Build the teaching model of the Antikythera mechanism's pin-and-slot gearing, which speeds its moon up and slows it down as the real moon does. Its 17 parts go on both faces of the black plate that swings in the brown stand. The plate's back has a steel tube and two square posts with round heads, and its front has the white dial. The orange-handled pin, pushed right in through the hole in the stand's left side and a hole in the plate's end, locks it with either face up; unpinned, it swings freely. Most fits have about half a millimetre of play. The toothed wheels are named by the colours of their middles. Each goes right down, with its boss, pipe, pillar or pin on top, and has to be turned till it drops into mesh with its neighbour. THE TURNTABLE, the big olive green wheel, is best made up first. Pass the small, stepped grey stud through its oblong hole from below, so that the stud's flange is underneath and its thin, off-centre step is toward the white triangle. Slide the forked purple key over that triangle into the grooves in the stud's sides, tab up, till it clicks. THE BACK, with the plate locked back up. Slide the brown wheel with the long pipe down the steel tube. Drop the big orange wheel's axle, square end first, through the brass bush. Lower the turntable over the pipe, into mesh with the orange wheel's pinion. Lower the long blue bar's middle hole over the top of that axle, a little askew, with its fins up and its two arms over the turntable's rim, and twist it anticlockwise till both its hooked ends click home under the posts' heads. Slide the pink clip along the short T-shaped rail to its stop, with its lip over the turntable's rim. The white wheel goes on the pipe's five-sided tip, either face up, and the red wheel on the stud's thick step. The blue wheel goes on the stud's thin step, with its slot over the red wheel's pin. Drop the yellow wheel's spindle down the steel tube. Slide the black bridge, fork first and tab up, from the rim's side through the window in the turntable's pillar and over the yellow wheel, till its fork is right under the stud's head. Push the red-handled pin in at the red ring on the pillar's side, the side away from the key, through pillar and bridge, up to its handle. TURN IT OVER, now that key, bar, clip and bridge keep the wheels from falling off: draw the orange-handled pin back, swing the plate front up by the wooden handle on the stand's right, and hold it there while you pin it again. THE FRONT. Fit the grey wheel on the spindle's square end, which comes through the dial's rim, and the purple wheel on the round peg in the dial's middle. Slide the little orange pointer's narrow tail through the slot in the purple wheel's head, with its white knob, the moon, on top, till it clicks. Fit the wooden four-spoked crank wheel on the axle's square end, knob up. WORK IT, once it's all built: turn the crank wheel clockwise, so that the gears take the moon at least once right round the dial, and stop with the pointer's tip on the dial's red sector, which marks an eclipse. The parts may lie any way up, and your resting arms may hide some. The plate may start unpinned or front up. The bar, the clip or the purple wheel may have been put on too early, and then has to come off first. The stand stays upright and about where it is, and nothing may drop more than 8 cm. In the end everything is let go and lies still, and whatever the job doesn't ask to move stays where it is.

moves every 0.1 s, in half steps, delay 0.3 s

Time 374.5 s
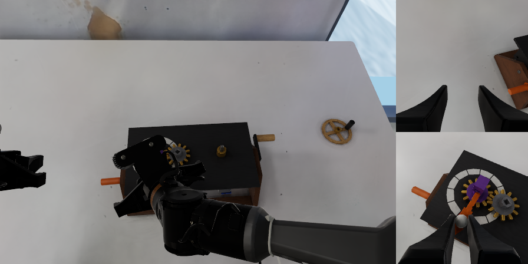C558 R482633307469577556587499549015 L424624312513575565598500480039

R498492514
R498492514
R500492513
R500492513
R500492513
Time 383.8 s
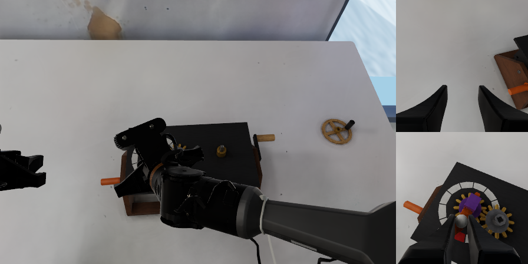C558 R481632315470576557588500547018 L424624312513575565598500480039

R491498482
R494498483
R499484479
R504470476503498501500
R509456476
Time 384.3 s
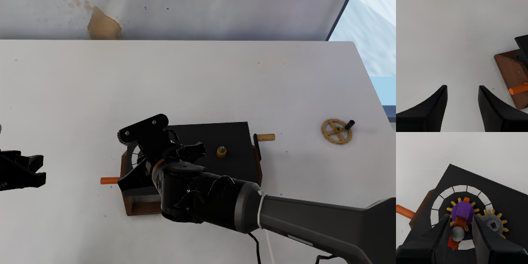C558 R482632317471576558589498546027 L424624312513575565598500480039

R510450475504500503500
R507464483
R505480491
R503490496
R501492497
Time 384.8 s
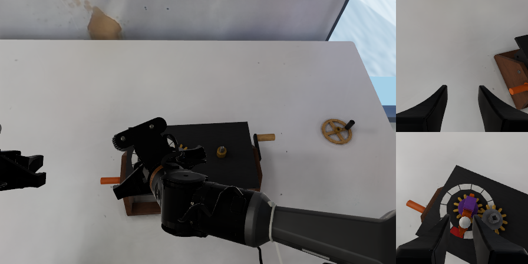C558 R482626312470574560588498547027 L424624312513575565598500480039

R501492497
R502494499
R501494497
R501496497
hold
hold
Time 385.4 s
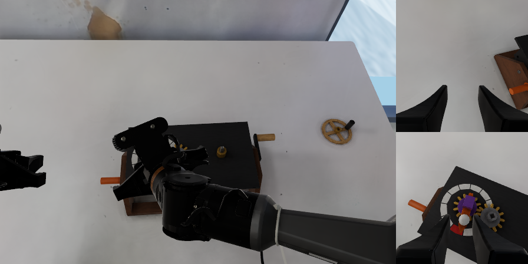C558 R483625312470574560588498547027 L424624312513575565598500480039

hold
hold
R528506540498518501510
R557510582495536504510
R583518609494550505505
R595524616492554506500
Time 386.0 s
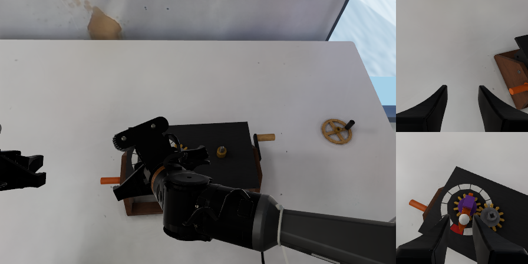C558 R483625312470574560589498546032 L424624312513575565598500480039

R603534608491556504500
R604536603491554504500
R610538596491556504500
R614538590491556504500
R621542582491556504500
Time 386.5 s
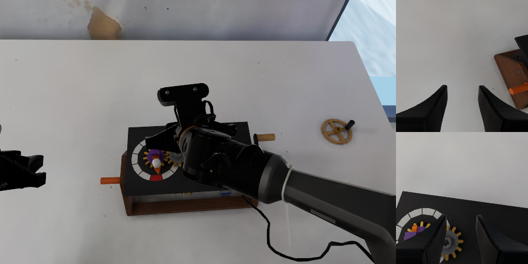C558 R504628337491576565600504509036 L424624312513575565598500480039

R625544576491556504500
R629546567491554504500
R633548561491554504500
R635550551491554504500
R637552546491556504500
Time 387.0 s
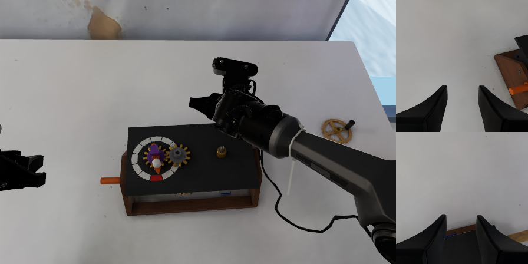C558 R527633352511579561596507474036 L424624312513575565598500480039

R638554534490556502500
R639556527490554502500
R641558517490554502500
R642558510490554502500
R642560501491556504500
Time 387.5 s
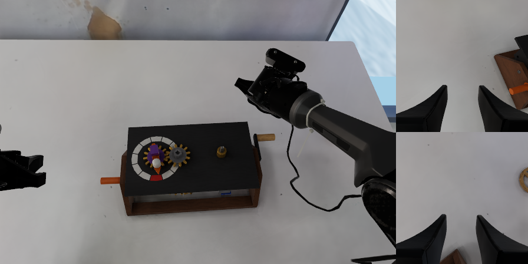C558 R555642361529582549580507441036 L424624312513575565598500480039

R642562492491556504500
R632560484490552502500
R623558479490548502500
R600550477490540502500
R583542478493534503500
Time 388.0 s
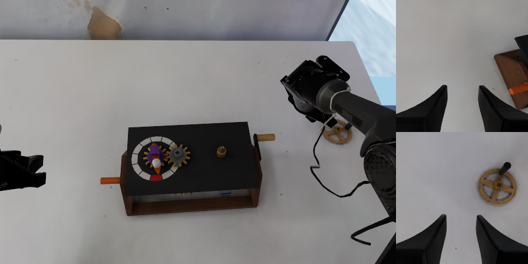C558 R583652362542585531553504415036 L424624312513575565598500480039

R560534482495526503500
R544528486496520502500
R524520491496512500500
R514516491496508500500
R508514494497506499500
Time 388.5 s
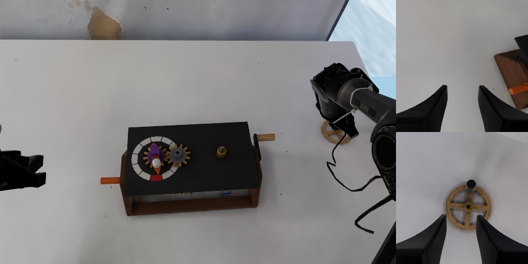C558 R599658359546587519534502406036 L424624312513575565598500480039

R506512493
R506512493
R506514493
R506512495
R505508496
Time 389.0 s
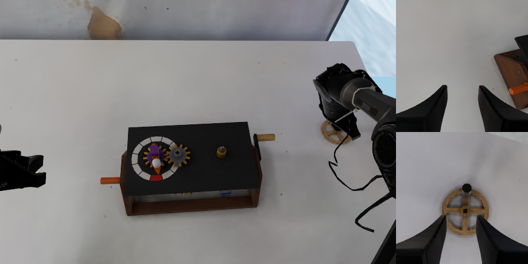C558 R600658358547587517532502405036 L424624312513575565598500480039

R505502496
hold
hold
hold
hold
